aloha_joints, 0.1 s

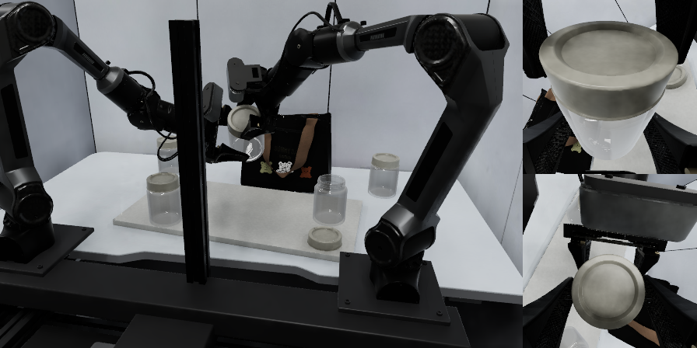R joints 47 76 -58 8 33 -78, 237 -27 269, 39 58 -71, 76 24 61, 72. L joints -34 92 -42 58 -33 3, 282 -15 210, 36 -86 -36, -79 -8 -61, 74. Camera -576 -188 487, 92 14 -38, 16 -99 1
[-0.593, 1.606, -0.742, 1.017, -0.584, 0.050, 0.75, 0.819, 1.327, -1.014, 0.139, 0.584, -1.354, 0.72]

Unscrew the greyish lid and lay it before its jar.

[-0.593, 1.606, -0.742, 1.017, -0.584, 0.050, 0.62, 0.781, 1.389, -1.127, 0.212, 0.757, -1.617, 0.59]
